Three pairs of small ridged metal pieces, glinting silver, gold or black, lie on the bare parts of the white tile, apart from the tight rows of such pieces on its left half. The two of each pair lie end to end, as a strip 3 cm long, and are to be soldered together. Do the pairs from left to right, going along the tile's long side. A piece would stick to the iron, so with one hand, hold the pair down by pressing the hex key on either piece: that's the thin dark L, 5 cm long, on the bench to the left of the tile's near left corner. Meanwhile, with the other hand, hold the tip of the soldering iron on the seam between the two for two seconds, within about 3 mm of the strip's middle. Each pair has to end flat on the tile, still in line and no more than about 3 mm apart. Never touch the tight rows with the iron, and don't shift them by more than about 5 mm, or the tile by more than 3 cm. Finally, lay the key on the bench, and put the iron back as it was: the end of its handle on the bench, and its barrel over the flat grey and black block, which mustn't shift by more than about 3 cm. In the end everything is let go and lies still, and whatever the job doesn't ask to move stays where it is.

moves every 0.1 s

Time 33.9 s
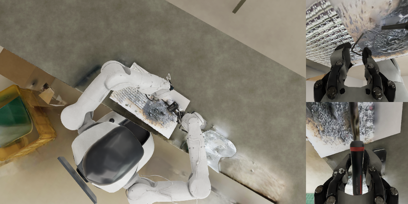C586 R547839253485598513576503564025e558756166 L504845286484598493540500408022e458729296

R525503516501502500490 L524505515
R523505515 L522506513
R521505512 L519506512
R515503510 L515505509
R512502509 L511504507
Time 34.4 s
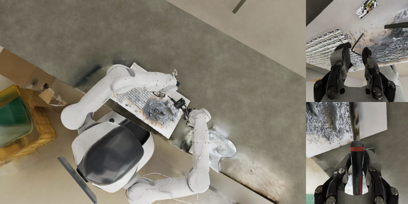C586 R557842258485598514577503563025e557758172 L514848293484599493540500409022e463736294

R510502508 L509503505
R508502507 L508503504
R507501506500501500490 L507502504
R506500505 L506502503
R505500505 L505501503
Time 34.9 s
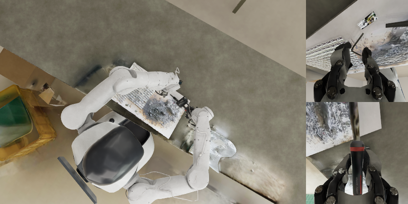C586 R561843260485598513578503563025e556759175 L517849295484599493540500409022e465740293

R504500505 L504501502
R504500505 L504501502
R504500504 L504501501
R502499503 L502501500
R500498503
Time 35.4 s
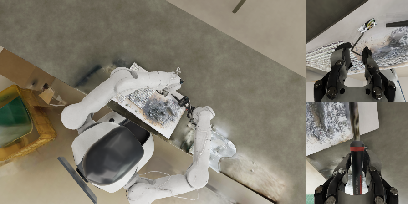C586 R562844261485598513578504563025e556760176 L519850296484599493541500409022e466742292

R500498503
R500498502
R500498502
R500498502
R500498502
R500498502
R500498502
R500499502
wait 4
L500501500
L500503500
L500505500
L500506500
L500505500
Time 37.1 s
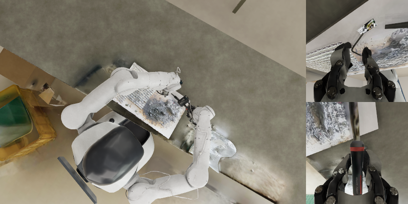C586 R562843262485598514578503563025e556760177 L519852295484598493540500408022e466743292

L500503501
L500502501
L500502501
L500503501
L500503501e504499494
